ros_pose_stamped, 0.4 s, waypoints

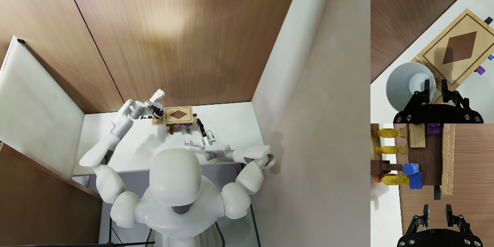R 572 -144 147, 97 23 0, 0 1 100, 29. L 604 103 270, 51 -38 -77, -70 -71 -11, 19. Camera -136 -29 1298, 52 -2 -85, -7 -100 -3
right_pose: {position: {x: 0.5725, y: -0.1437, z: 0.1468}, orientation: {x: 0.435, y: 0.558, z: 0.552, w: 0.441}}
right_gripper: {position: 0.0289}
left_pose: {position: {x: 0.6043, y: 0.1031, z: 0.2704}, orientation: {x: 0.864, y: -0.373, z: 0.328, w: 0.080}}
left_gripper: {position: 0.0189}

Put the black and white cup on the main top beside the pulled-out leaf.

right_pose: {position: {x: 0.5726, y: -0.1437, z: 0.1470}, orientation: {x: 0.435, y: 0.558, z: 0.552, w: 0.441}}
right_gripper: {position: 0.0302}
left_pose: {position: {x: 0.5747, y: 0.1255, z: 0.2988}, orientation: {x: 0.863, y: -0.372, z: 0.333, w: 0.078}}
left_gripper: {position: 0.0202}
